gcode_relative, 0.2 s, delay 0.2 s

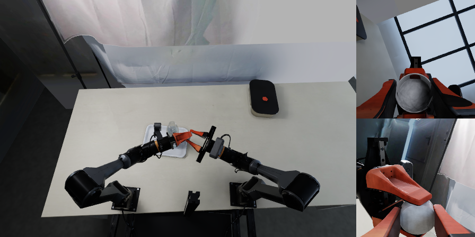R 187 -29 297, 43 89 16, 84 -46 30, 38. L 193 -12 298, 32 -94 6, -31 -5 95, 38. Camera -154 34 1020, 51 -1 -86, -3 -100 0

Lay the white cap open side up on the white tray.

T1 G91 G1 X0.0 Y0.0 Z0.0 A0.0 B0.0 C0.0 S74.6
T2 G91 G1 X0.0 Y0.0 Z0.0 A0.0 B0.0 C0.0 S0.0
